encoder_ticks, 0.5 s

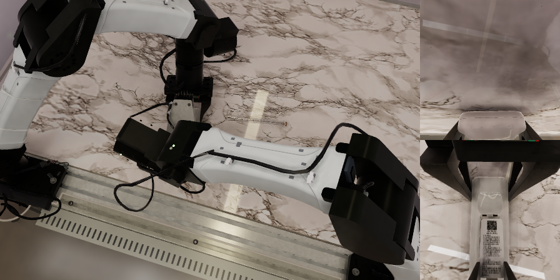R joints 83 131 103 -49 30 64, 147 70 54, 53 12 -84, 25 -97 1, 22. L joints -44 135 102 -73 23 -54, 232 92 14, -44 -11 -89, 23 -97 0, 51. Camera -101 -39 701, 39 9 -92, 28 -96 2
2996,3539,3217,1491,2391,2780,22,1547,3584,3206,1217,2308,1438,51

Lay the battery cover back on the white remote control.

2994,3552,3209,1514,2391,2779,12,1543,3589,3204,1221,2292,1443,30
